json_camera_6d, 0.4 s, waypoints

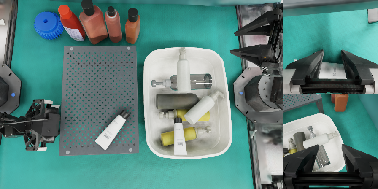R 231 -124 458, -72 -14 69, 35 -92 18, 45. L -280 106 656, 36 20 91, -4 98 -19, 33. Camera 691, 5 -18 -98
{"right": {"position": [0.231, -0.124, 0.458], "rotation": [-0.605, -0.368, -0.706, 0.350, -0.919, 0.179], "gripper": 0.045}, "left": {"position": [-0.280, 0.106, 0.656], "rotation": [0.933, -0.028, -0.360, -0.045, 0.980, -0.192], "gripper": 0.033}}

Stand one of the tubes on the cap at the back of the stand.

{"right": {"position": [0.232, -0.124, 0.458], "rotation": [-0.605, -0.368, -0.706, 0.350, -0.919, 0.179], "gripper": 0.045}, "left": {"position": [-0.305, 0.104, 0.656], "rotation": [0.937, -0.011, -0.350, -0.059, 0.980, -0.189], "gripper": 0.032}}
